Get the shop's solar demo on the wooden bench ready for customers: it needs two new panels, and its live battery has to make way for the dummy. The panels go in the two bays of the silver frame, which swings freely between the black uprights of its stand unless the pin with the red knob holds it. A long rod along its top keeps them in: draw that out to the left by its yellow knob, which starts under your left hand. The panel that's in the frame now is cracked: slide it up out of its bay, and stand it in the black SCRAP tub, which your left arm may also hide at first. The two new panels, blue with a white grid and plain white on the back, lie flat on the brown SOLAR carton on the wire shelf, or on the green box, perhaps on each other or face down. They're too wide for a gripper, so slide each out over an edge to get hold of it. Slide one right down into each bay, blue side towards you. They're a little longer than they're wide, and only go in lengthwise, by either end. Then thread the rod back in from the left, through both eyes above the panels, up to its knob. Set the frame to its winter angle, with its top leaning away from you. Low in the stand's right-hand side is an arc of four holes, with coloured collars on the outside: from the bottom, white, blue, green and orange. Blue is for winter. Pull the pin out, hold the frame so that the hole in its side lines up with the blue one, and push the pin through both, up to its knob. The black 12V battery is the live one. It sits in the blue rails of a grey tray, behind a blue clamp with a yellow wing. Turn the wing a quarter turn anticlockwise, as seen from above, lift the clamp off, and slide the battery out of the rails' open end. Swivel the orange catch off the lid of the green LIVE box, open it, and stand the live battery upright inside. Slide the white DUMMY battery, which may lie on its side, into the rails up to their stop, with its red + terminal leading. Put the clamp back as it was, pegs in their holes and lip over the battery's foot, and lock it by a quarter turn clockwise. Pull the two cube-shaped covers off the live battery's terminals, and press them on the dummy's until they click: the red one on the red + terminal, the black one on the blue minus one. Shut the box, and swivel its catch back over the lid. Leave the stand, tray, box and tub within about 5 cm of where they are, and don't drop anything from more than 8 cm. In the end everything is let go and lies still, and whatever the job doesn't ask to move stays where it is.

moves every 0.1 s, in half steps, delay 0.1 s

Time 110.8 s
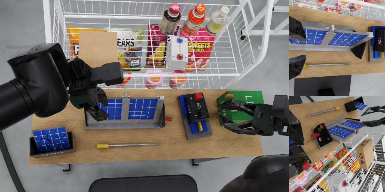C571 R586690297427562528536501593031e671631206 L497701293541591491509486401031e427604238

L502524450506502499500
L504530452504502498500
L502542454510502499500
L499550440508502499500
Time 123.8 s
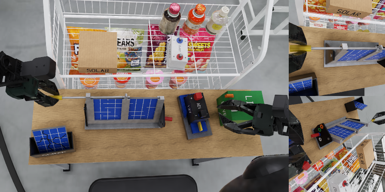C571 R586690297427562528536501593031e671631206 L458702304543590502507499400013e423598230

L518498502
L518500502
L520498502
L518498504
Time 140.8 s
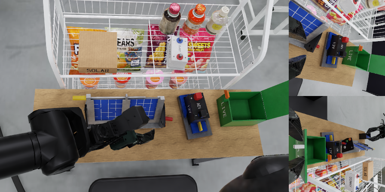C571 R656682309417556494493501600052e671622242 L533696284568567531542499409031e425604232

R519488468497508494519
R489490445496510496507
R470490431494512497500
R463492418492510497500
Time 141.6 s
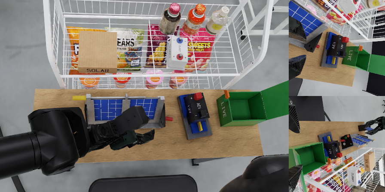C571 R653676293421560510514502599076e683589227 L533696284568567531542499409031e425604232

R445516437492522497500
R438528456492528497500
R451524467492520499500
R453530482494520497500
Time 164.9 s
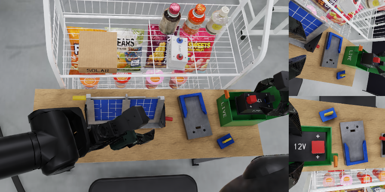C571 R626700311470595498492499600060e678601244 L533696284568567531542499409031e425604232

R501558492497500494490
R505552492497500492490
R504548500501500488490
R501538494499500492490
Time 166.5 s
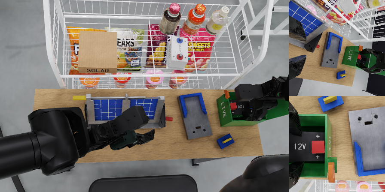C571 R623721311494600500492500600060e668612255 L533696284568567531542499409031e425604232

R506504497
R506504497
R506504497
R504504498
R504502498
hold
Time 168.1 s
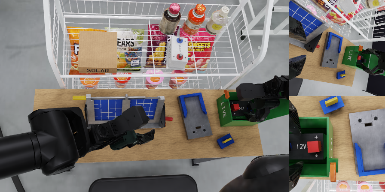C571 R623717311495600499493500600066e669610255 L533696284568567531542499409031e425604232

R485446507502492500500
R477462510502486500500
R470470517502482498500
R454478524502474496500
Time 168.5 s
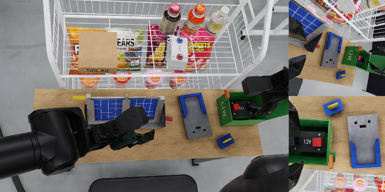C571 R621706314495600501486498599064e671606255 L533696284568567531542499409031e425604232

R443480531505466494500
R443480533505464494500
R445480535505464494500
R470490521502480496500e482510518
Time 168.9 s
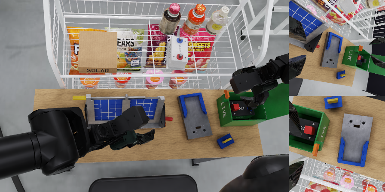C571 R609701320498600504462496592064e666606262 L533696284568567531542499409032e425604232

R468490521502480496500e480510516
R455488526504470496500
R464490521504478498500
R470490521502480496500
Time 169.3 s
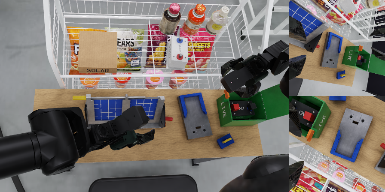C571 R601698325499600506446494584064e661606266 L533696284568567531542499409032e425604232

R455488528503470492500
R464488523502478496500
R472490522502480496500
R459486530505472494500
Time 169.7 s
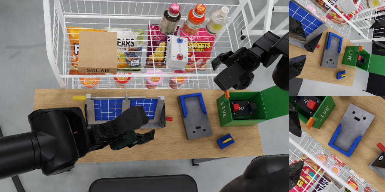C571 R593695330501600509432494573064e655605272 L533696284568567531542499409032e425604232

R464488523504480496500
R470490523502480496500
R457488528503470494500
R466488523504478496500
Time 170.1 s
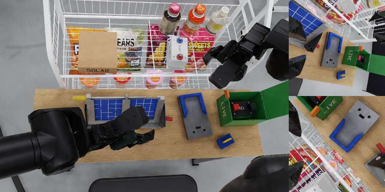C571 R587693334502599512422494562064e650604276 L533696284568567531542499409032e425604232

R472492524504480496500
R457490530505470494500
R440488541505464494500
R446496541505464492500e435502528
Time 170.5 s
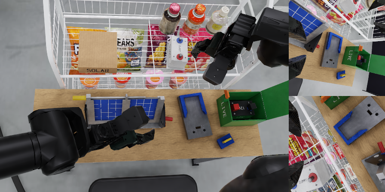C571 R575689341502599516409495541064e641602282 L533696284568567531542499409032e425604232

R452506538507468493500e438508523
R457514528504474496500
R468518523502480496500
R478516520502484496500
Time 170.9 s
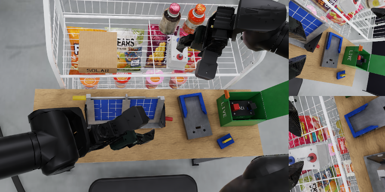C571 R565690348501598520402497518064e629602287 L533696284568567531542499409032e425604232

R482512517502488498500
R489512513500490498500
R489510511500492498500
R491510509500494498500
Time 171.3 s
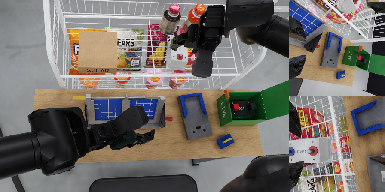C571 R561692351500598522400498509064e622602288 L533696284568567531542499409032e425604232

R491510507500494498500
R491508507502494498500
R491508507502494498500
R493508505500494498500
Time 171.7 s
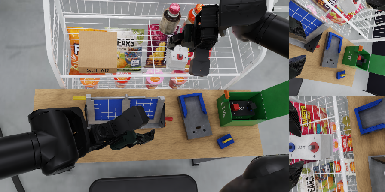C571 R558693353500597523400499504064e618603289 L533696284568567531542499409032e425604232

R498504504
hold
hold
hold
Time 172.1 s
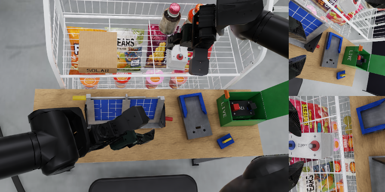C571 R558694353500597523400500502064e616603289 L533696284568567531542499409032e425604232

hold
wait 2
R500518500500500500515
R500530500500500500515
R502536496498502498512
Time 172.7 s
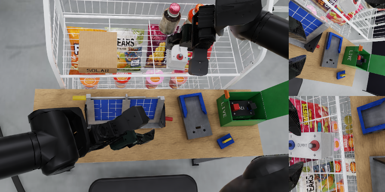C571 R557695354500597523400500502071e615603289 L533696284568567531542499409032e425604232

R504522498498502500505
R502518498
R504518498
R502522498
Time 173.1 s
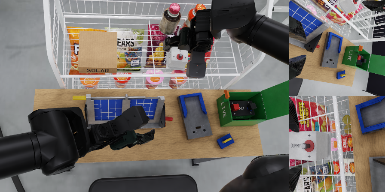C571 R558699353500597523400500503079e613605289 L533696284568567531542499409032e425604232

R500518498
R502518498
R502518498
R502516498
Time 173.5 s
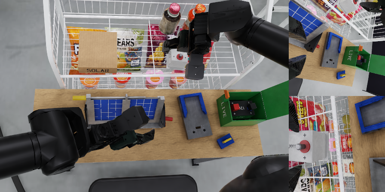C571 R558702353500597522400500503079e612607288 L533696284568567531542499409032e425604232

R502510498
R502506498
R500504498
R500504496
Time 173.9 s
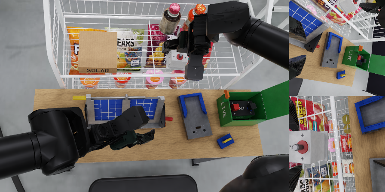C571 R558704354500597522400500503079e611607288 L533696284568567531542499409032e425604232

R500504496
hold
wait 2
R500500500500500498461
R500500500500500500461
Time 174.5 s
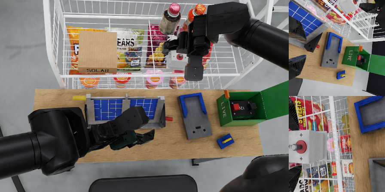C571 R558704353501597522400500503076e611608288 L533696284568567531542499409032e425604232

R498500500500500500468
R500500500500500500481
R500464500500500500481
R500428500500500500481
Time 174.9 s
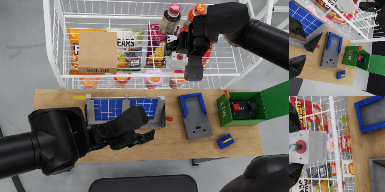C571 R558704353501597522400500503060e611608288 L533696284568567531542499409032e425604232

R495438508
R491474505
R496498498
hold
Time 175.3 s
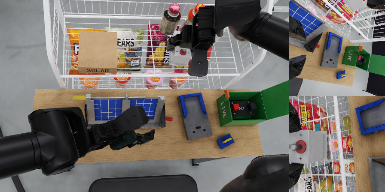C571 R558696353501597522400500503060e615603289 L533696284568567531542499409032e425604232

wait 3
R512494483495514508490
R523490466489526515490
R530492458486530519490
R522490456486528521490
R522490454486528519490
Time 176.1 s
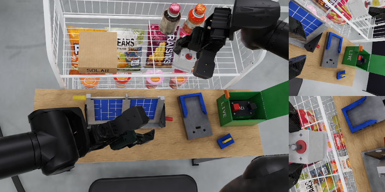C571 R563694347494599515403491522060e628605286 L533696284568567531542499409032e425604232

R524490456486528519490
R520490456486528519490
R524490458488530519490
R522488456488528519490
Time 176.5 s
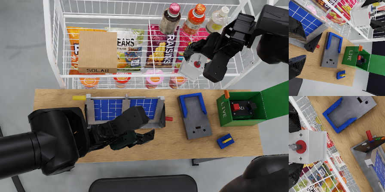C571 R569692338483598508412482544060e642607280 L533696284568567531542499409032e425604232

R524488454486528519490
R522488458486528519490
R524490458486528519490e557514451
R524490458488530519490e553512449
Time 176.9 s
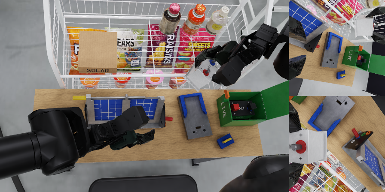C571 R574691330473596503425477562060e654608273 L533696284568567531542499409032e425604232

R522490458488530519490
R520490462486530517490
R519490466486530517490
R517492467489532515490
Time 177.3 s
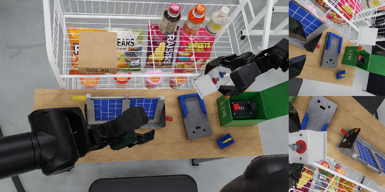C571 R580689321460592501447476581060e665609262 L533696284568567531542499409032e425604232

R515496469489532511490
R509496471487532509490
R508496477487532509490
R508498481489534509490
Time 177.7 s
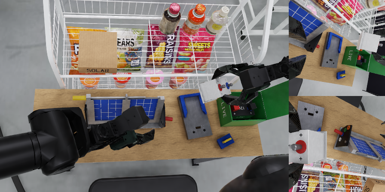C571 R584688316454589503468480593060e670607255 L533696284568567531542499409032e425604232

R508502481487534507490
R504502482488534505490
R501502486488534503490
R499502486488532501490
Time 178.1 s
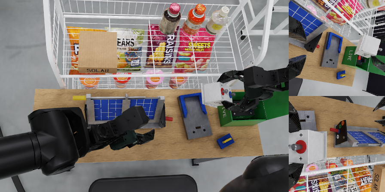C571 R586689312451587508497490599060e673607251 L533696284568567531542499409032e425604232

R499504490488532501490e496518496
R497506490488534499490e494522499
R495510488486534499490
R495510488486532497490
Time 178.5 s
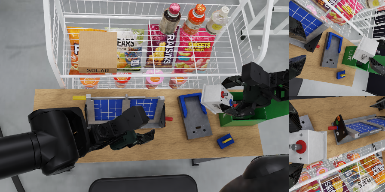C571 R586691309454588511523500597060e672610250 L533696284568567531542499409032e425604232

R497512490486534495490
R499516490487532493490
R501518490487532491490
R499518490485532489490
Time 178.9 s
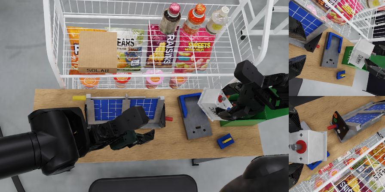C571 R586694305461591512546508589060e668615253 L533696284568567531542499409032e425604232

R499520488483532488490
R499524490485532489490
R501526488483532486490
R501528486483530484490
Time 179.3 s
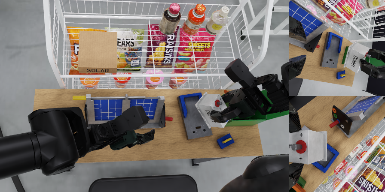C571 R585698302472596509566513574060e662622257 L533696284568567531542499409032e425604232

R501530486482530482490e475500528
R499530486482530482490e477494530
R503530490484530480490
R501530486482528480490
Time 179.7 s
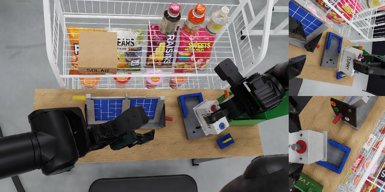C571 R585703298483599502580513559060e657624262 L533696284568567531542499409032e425604232

R499530484482528482490
R499532484483528482490
R502534482482528480490
R499538484482526482490
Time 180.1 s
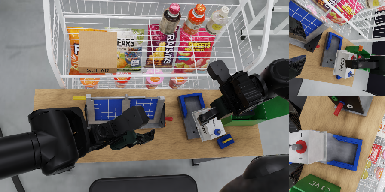C571 R585710294497599489593507537060e650627265 L533696284568567531542499409032e425604232

R499538488485524485490e474500520
R501528492489518489490e484490521
R502522500497508494490
R501522506
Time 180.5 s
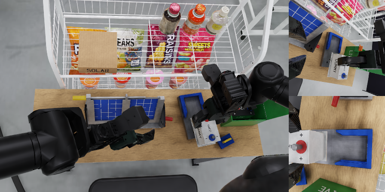C571 R585716291504598479597501523060e646627268 L533696284568567531542499409032e425604232

R500520502
R500518498e491492511
R500516498498502498490e491488513
R501514506
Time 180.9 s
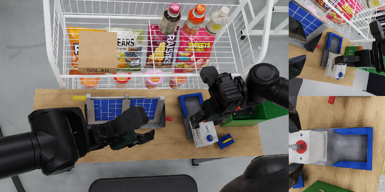C571 R584720291504598479597501522060e644627269 L533696284568567531542499409032e425604232

R499514506
R500512502
R500508500
R500504498
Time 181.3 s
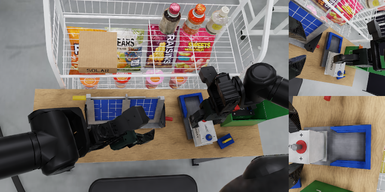C571 R585723292505598479598500522060e643627270 L533696284568567531542499409032e425604232

hold
hold
R502506500
R502512500498500500490
R500514498
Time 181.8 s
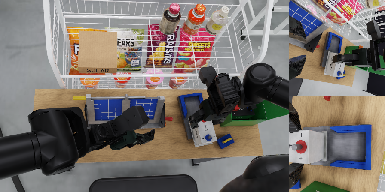C571 R585723292505598479598500522060e643627270 L533696284568567531542499409032e425604232

R500514498
R500510504
R499504512
R496500522
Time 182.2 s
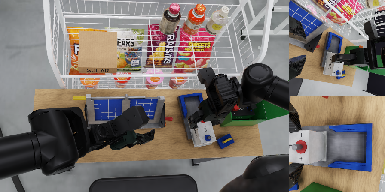C571 R585725292505597478598500522060e641628271 L533696284568567531542499409032e425604232

R496500528
R496500528
R498500526
R498500524
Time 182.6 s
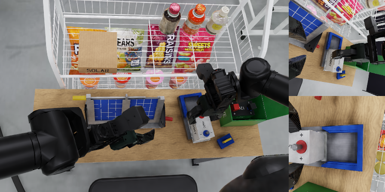C571 R584725296505597478598500522060e637628273 L533696284568567531542499409032e425604232

R498500524
R495500534
R492500545
R495500534
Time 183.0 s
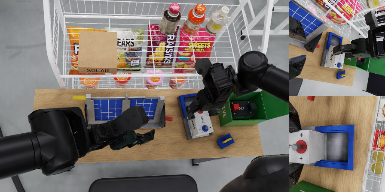C571 R583725300505597477598500522060e633627275 L533696284568567531542499409032e425604232

R497500530
R498500528
R497500532
R500500520
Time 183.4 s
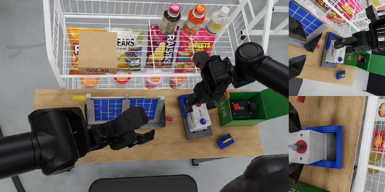C571 R581726307504597478598501522060e626626278 L533696284568567531542499409032e425604232

R500500518
R498500518
R499500516
R501500516
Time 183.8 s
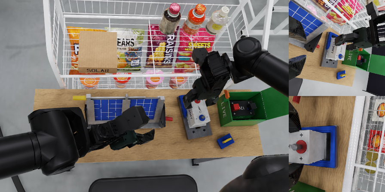C571 R580726310504597478598501522060e622625280 L533696284568567531542499409032e425604232

R501500516
R500500518
R501500514
R501500508
